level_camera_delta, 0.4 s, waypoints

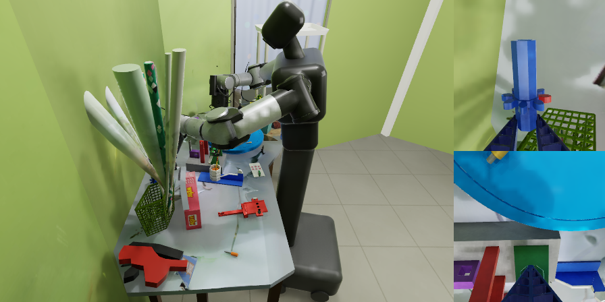R -42 753 1228, -4 97 -25, 98 0 -18, 0. L -306 769 884, -42 88 -24, 85 47 24, 19. Camera 886, 0 57 82, 100 0 0

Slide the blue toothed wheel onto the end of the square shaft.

R500500500 L503491507502502499481
